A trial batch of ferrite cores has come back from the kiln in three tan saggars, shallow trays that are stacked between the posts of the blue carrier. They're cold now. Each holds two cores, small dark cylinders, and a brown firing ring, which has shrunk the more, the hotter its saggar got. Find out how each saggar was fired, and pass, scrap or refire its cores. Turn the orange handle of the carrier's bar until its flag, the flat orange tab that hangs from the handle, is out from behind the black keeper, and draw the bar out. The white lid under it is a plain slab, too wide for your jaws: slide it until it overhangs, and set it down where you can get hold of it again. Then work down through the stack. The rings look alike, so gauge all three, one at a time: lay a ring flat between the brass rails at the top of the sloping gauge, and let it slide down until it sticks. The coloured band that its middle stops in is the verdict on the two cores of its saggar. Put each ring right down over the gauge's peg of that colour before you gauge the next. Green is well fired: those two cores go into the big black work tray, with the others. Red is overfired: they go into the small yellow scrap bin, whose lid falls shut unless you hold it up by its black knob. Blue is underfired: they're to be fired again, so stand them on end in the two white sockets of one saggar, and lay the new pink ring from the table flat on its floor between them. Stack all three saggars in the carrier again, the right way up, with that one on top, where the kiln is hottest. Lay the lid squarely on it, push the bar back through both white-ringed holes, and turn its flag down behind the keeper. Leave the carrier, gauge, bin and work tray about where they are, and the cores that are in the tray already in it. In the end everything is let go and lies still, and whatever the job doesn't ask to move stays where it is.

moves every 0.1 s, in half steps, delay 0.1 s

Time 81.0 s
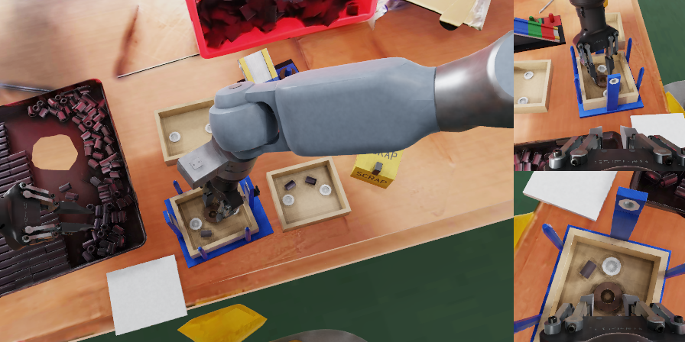C570 R479704301478596481437501578034e575587303 L435669290561577516524501403022e401569199

R502400521510508507490
R505380533516512509490
R514380558518514510490
R520392573516514511490
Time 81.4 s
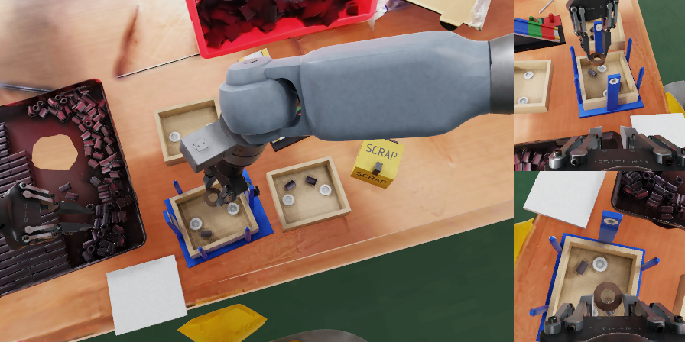C570 R480683308472596492444491582034e585578303 L435669290561577516524501403022e401569199

R532430603516516511490
R535462621516514511490
R540492631516514511490
R542504638516516511490
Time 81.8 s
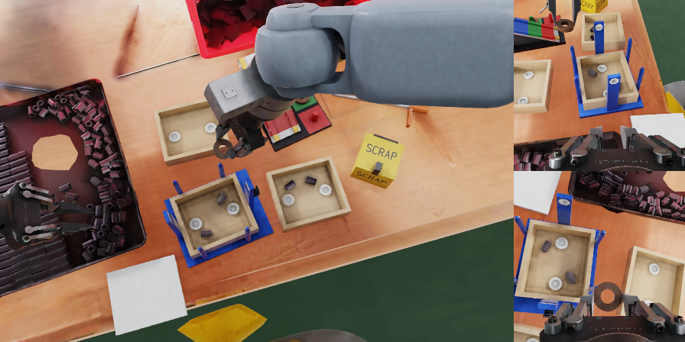C570 R487673330464593505454478586034e595574301 L435669290561577516524501403022e401569199

R545514635514518510490
R543518634514518510490
R543522634514516510490
R542526630514516510490
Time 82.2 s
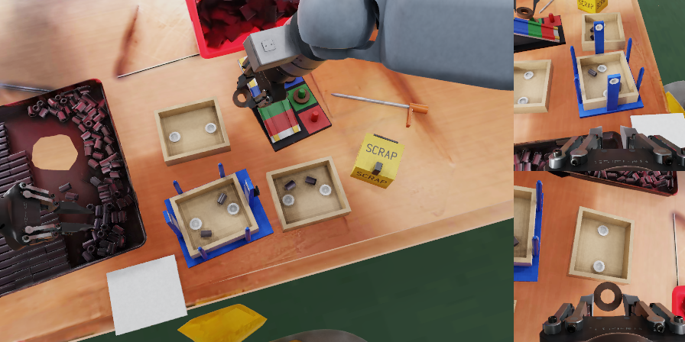C570 R494676356457589517465466587034e600579301 L435669290561577516524501403022e401569199

R534534610512514510490
R524538593510512507490e503554505
R515536563507508504490e499548504
R502528540505506506490
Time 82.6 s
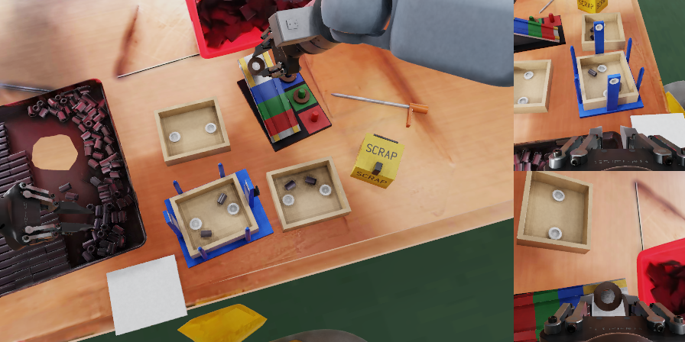C570 R499683373455585526474459587034e601586302 L435669290561577516524501403022e401569199

R499512523503504503490
R500504508
R498496506
R499496504
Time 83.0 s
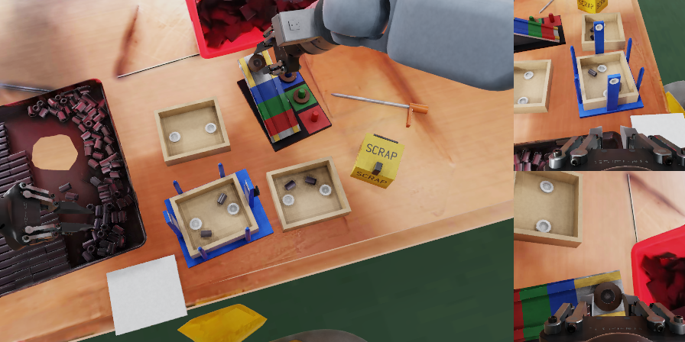C570 R499685376454584528476458587034e601590303 L435669290561577516524501403022e401569199

R499498504
R501498504
R499496504
R499496504
R501498504
R501498504
R499496504
R499498504
R499498504
R498504508
R497510510
R497512511
R498510512
R500506508502500501515
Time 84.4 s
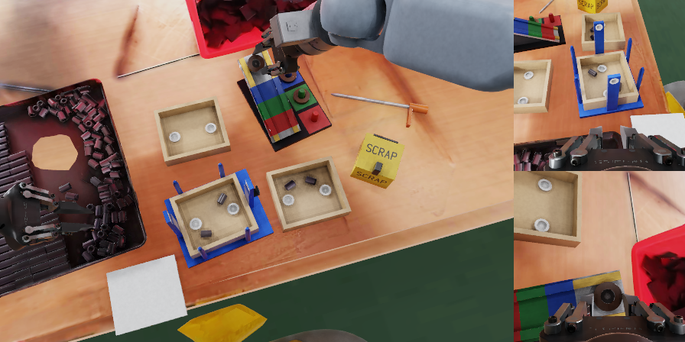C570 R499687377454584528476458587034e600591303 L435669290561577516524501403022e401569199

R501504504502500501515
R501500504502500501513
hold
hold
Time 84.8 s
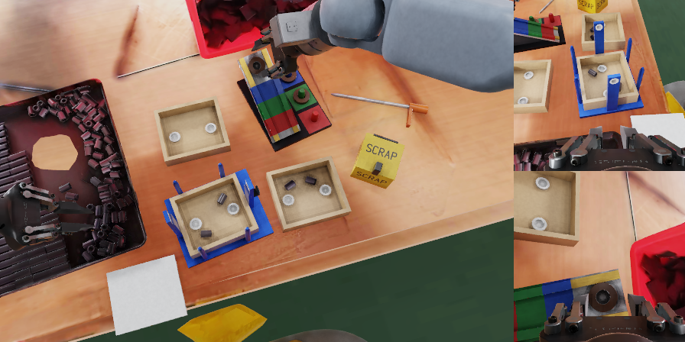C570 R498688377454584529476457587047e600591303 L435669290561577516524501403022e401569199

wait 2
R507482492
R512464481
R529472459498496506500
R542494435497492511500
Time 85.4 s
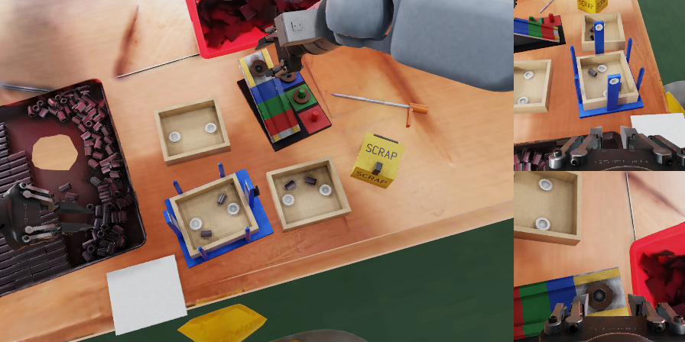C570 R501683374452583528476456587047e607590301 L435669290561577516524501403022e401569199

R558516424496492513500
R556522419496490513500e597530462
R541522433495492509500e574530468
R525514451496496507500
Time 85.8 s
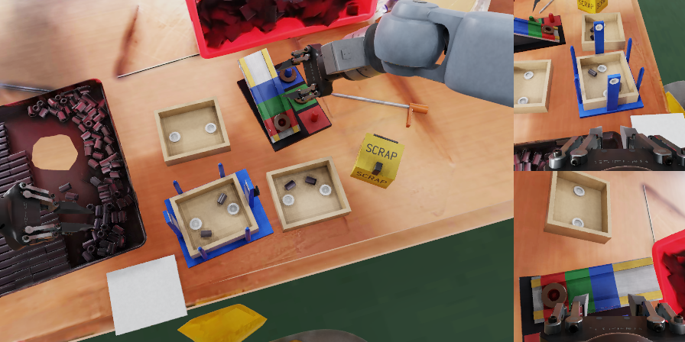C570 R514687361444579524476457587047e622592295 L435669290561577516524501403022e401569199

R506500475
R503500490
hold
hold
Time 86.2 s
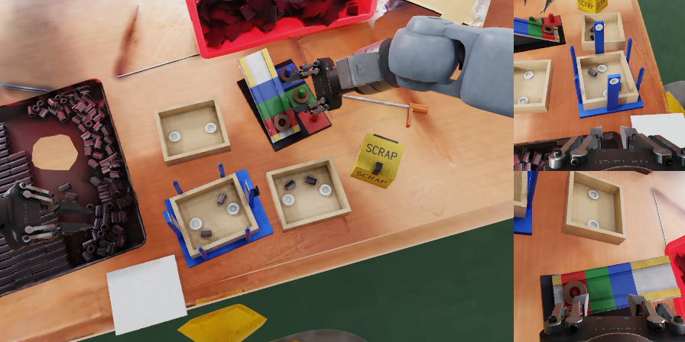C570 R514687357442578523475457587047e627594293 L435669290561577516524501403022e401569199

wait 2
R496518484
R493536469499502502500
R494550457
R496554457
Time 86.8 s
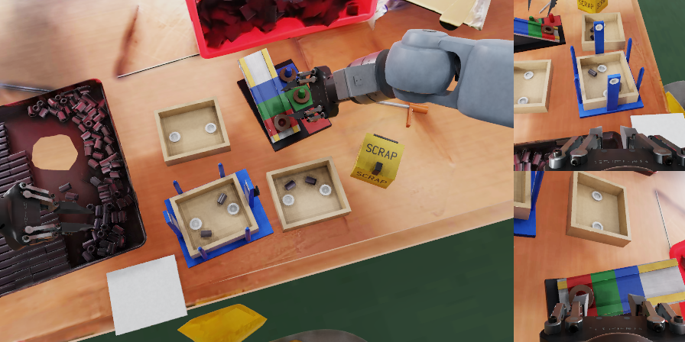C570 R513692353441578524477456587047e627596293 L435669290561577516524501403022e401569199

R496546478498502499506
R496538493498502499506e493528502
R496530507e491524503
R497524511
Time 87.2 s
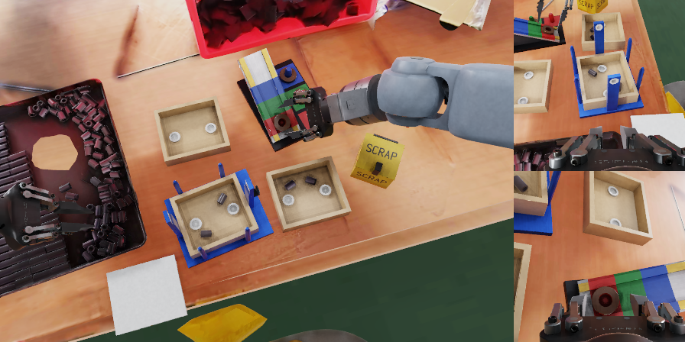C570 R512700350442578523477457587052e626600293 L435669290561577516524501403022e401569199

R497512510500500500460
R500504506500500500460
R501500504500500500460
R501502502500500500467
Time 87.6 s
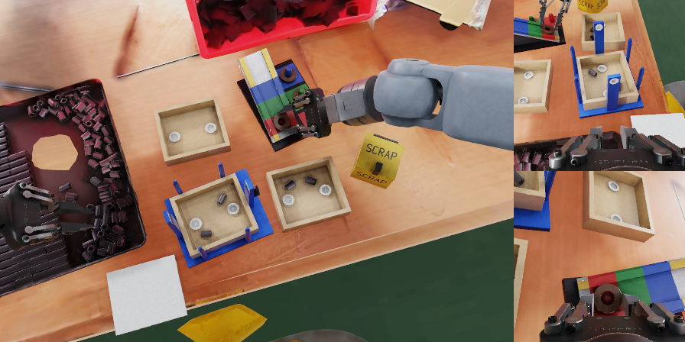C570 R511702351442578523477457587034e625601293 L435669290561577516524501403022e401569199

R501502502500500500467
R501502502500500500467
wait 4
R501492504496516505490
R500482508494532513490
R502468509486534511490
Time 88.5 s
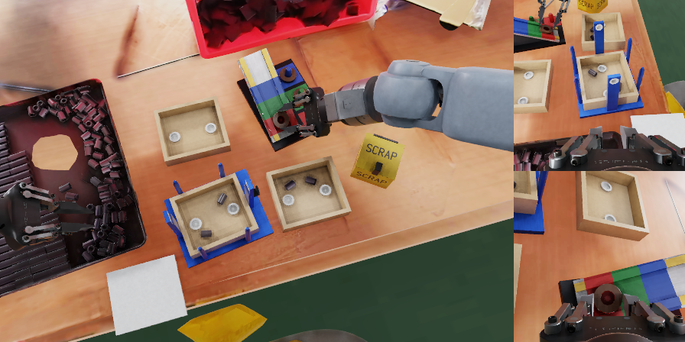C570 R511700352441576528489458590034e626602293 L435669290561577516524501403022e401569199

R505460510477530506490
R531458514467522498490
R566468516459516490490
R581486529463518485490
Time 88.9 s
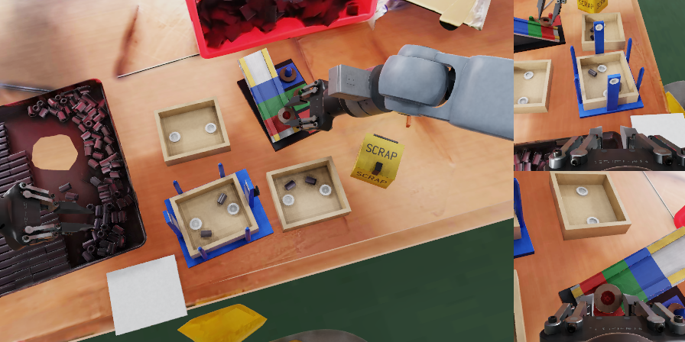C570 R518695352447583518504481598034e628600292 L435669290561577516524501403022e401569199

R574498526467518484490
R549516511475512484490
R528518512484510489490
R507512504491506495490
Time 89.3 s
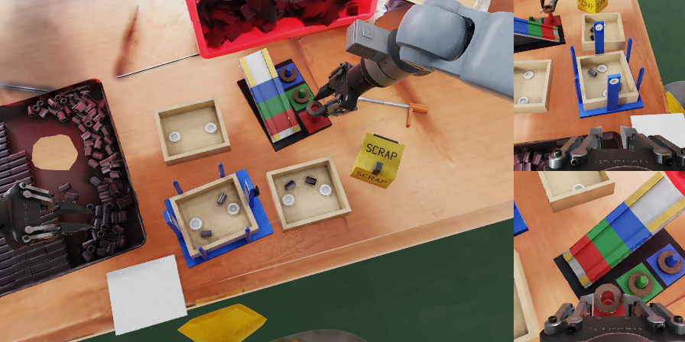C570 R529697355457590507512498599034e626597294 L435669290561577516524501403022e401569199

R505504504
hold
R501500496
hold
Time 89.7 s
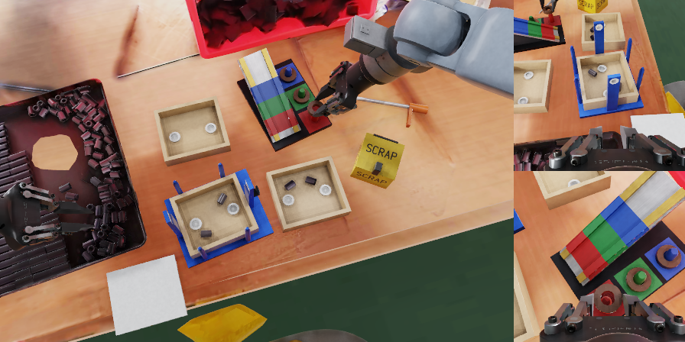C570 R529697356458590506514500599034e624597294 L435669290561577516524501403022e401569199

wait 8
R500510500
R500520500
R502530501
R501532502e486500506
R501534502e485498508
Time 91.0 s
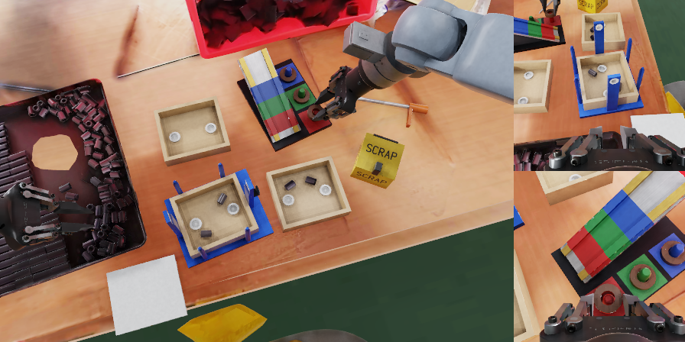C570 R529702355457590506514500599034e623598295 L435669290561577516524501403022e401569199

R501534502
R499520502500498500514
R502510501500500500508
R499502502500500500506
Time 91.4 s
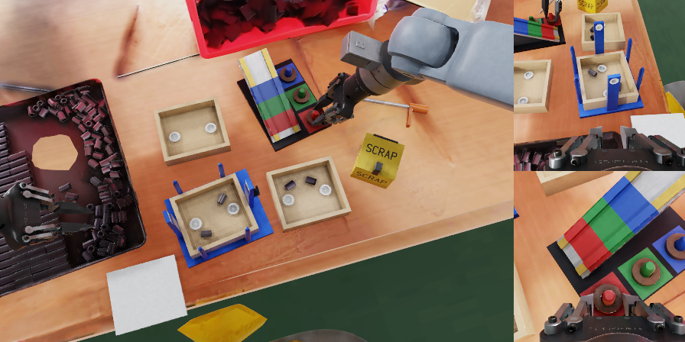C570 R530706355457590506513500599041e622599296 L435669290561577516524501403022e401569199

hold
hold
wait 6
R516470496
R530442492
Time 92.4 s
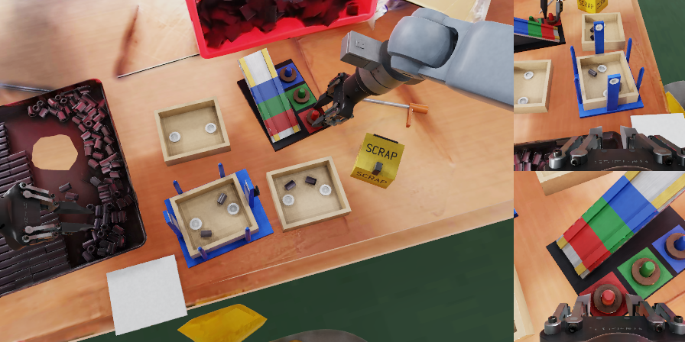C570 R530705355457590505513501599041e626598293 L435669290561577516524501403022e401569199

R548412479506506514500
R554402458512508531500
R564412432515512546500
R559420415516514557500
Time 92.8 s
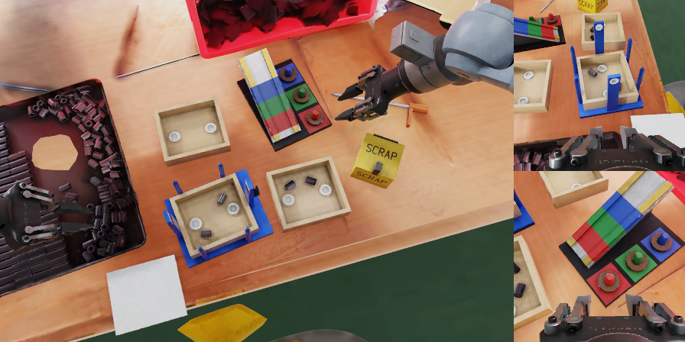C570 R541689351445582513519497598041e641594282 L435669290561577516524501403022e401569199

R569456395513514560495
R576480393513514562495
R577516396511512560493
R579540405510512555500
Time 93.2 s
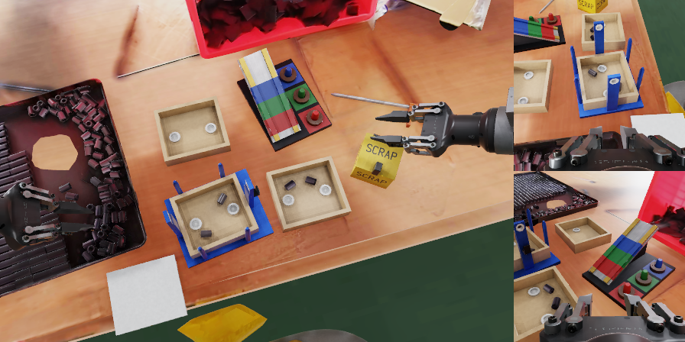C570 R554679333417548528530496595037e664595254 L435669290561577516524501403022e401569199

R560558424503508532500
R548566445498506512500
R509540478
R486534490
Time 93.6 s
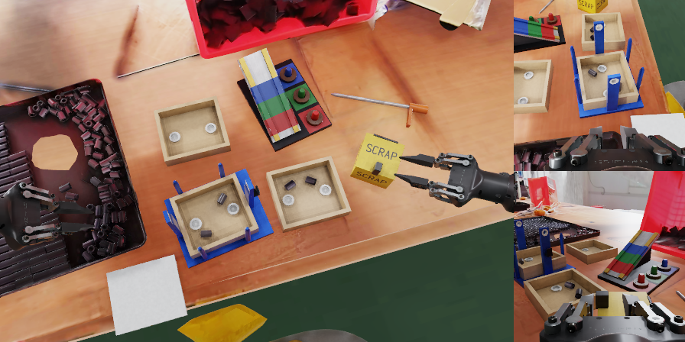C570 R564690319410528534535500594034e665597249 L435669290561577516524501403022e401569199

R483512501e497516503
R496504499e502510494
R504502499
hold
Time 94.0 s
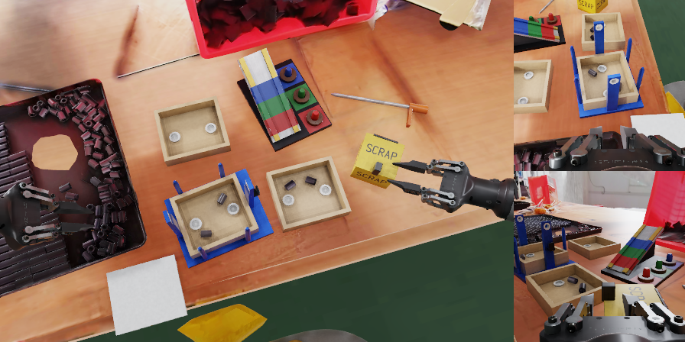C570 R562691319410527534535500594034e665599251 L435669290561577516524501403022e401569198

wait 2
R481506509 L525506507491482503500
R462512516 L550514515483464507500
R456510516 L586512513479450508500
R466508515 L602510514474438509500
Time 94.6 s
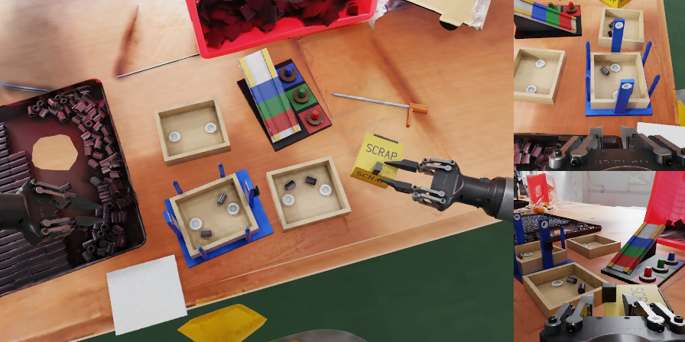C570 R556693321410528534535500594034e663601253 L441671295552582523549493413022e401567198

R483504509502500501466 L614504511475436507500
R493498504502500501466 L616502512479436508500
R501498504500500500477 L614506511483434507500
R499498504500500500483 L615514507484434506500
